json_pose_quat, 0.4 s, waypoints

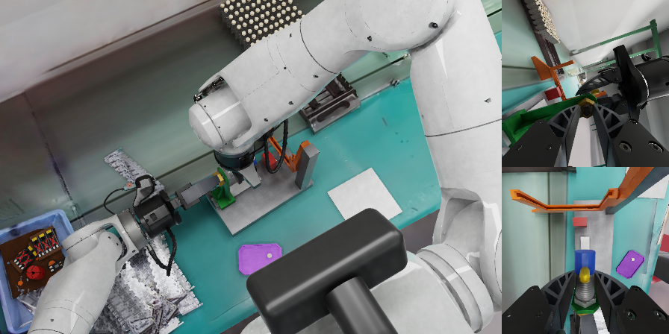R 354 -50 154, 1 -3 -100, -100 -8 -1, 24. L 351 -7 156, 8 -100 -1, -30 -4 95, 25. Camera 37 84 1071, 31 -17 -93, -48 -88 0
{"right": {"position": [0.354, -0.050, 0.154], "rotation": [0.010, 0.735, -0.678, 0.015], "gripper": 0.024}, "left": {"position": [0.351, -0.007, 0.156], "rotation": [0.689, 0.708, -0.077, 0.135], "gripper": 0.025}}

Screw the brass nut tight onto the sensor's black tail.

{"right": {"rotation": [0.010, 0.735, -0.678, 0.014], "gripper": 0.013}, "left": {"position": [0.350, -0.007, 0.155], "rotation": [0.605, 0.641, -0.310, 0.355], "gripper": 0.020}}
